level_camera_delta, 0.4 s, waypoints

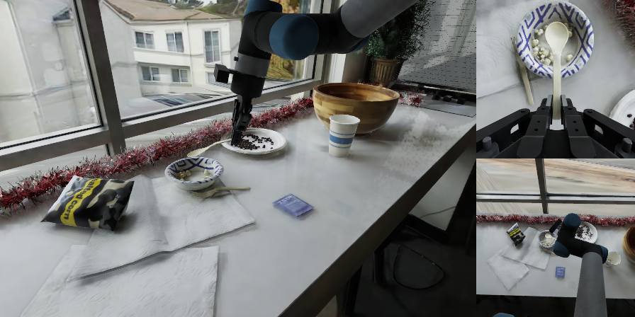R -5 266 662, -21 98 -3, -14 0 99, 9. Camera 388, 0 45 90, 100 0 0

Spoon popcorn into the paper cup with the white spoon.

R490525496499499505491
